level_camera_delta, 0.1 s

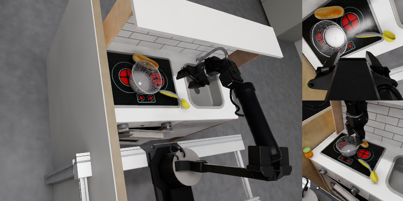R 455 539 367, -9 99 12, 95 12 -27, 51. Camera 697, 48 79 39, 86 -52 0

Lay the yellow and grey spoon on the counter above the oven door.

R508514502498520499498
